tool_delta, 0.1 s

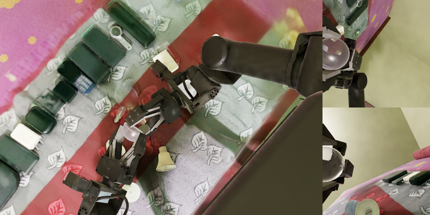R -67 831 102, -82 -2 -58, 21 92 -34, 63. L -73 828 89, 39 -5 92, 76 -55 -35, 56. Camera 989, 0 98 18, 100 0 0

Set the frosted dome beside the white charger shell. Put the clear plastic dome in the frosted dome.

R500501499500500500494 L500500500500500500497
